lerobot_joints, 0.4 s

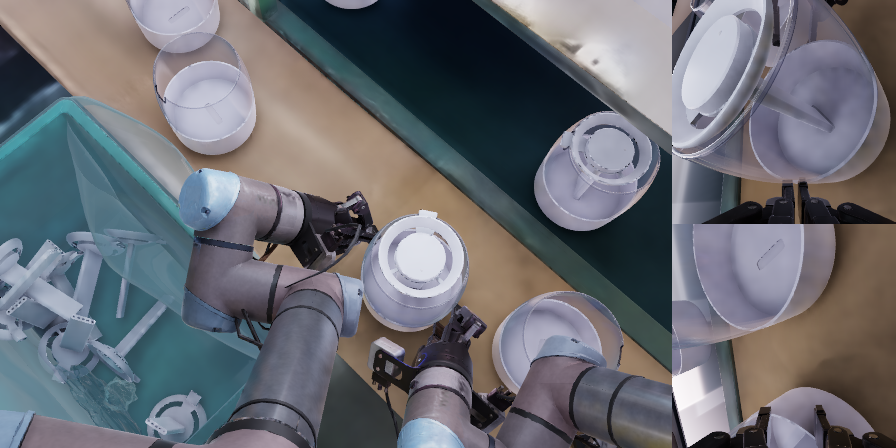R joints 136 -93 146 -154 -131 8, 269 -44 100, 57 -35 -75, -38 69 -61, 37. L joints 67 -76 130 -159 -132 -48, 426 40 104, -7 -69 -72, -36 69 -63, 6. Camera 148 156 1066, 30 -7 -95, -22 -98 0
{"right_j1.pos": 136.5, "right_j2.pos": -92.6, "right_j3.pos": 146.2, "right_j4.pos": -153.5, "right_j5.pos": -130.6, "right_j6.pos": 8.1, "right_grip.pos": 42, "left_j1.pos": 67.2, "left_j2.pos": -76.5, "left_j3.pos": 130.1, "left_j4.pos": -158.5, "left_j5.pos": -131.7, "left_j6.pos": -47.6, "left_grip.pos": 7}

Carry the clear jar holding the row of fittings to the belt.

{"right_j1.pos": 136.4, "right_j2.pos": -94.5, "right_j3.pos": 145.1, "right_j4.pos": -151.3, "right_j5.pos": -130.6, "right_j6.pos": 8.0, "right_grip.pos": 41, "left_j1.pos": 67.1, "left_j2.pos": -77.9, "left_j3.pos": 129.8, "left_j4.pos": -156.6, "left_j5.pos": -132.2, "left_j6.pos": -47.6, "left_grip.pos": 7}
